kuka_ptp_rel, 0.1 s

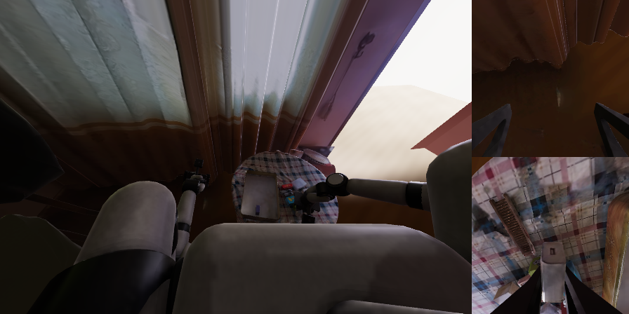R joints -33 67 -69 -104 -63 -25 -44, 333 -253 84, 0 0 -100, 30 95 0, 21. L joints 17 16 2 -109 -4 42 -3, 529 283 78, 71 14 -69, -3 -97 -22, 89. Torso joints 508. Base. Camera 65 61 722, 70 0 -72, 0 -100 0

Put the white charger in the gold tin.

R: PTP_REL {A1 0.00, A2 -1.42, A3 0.47, A4 -0.21, A5 3.29, A6 3.62, A7 -3.06}
R: GRIP(16.6)
L: GRIP(89.8)
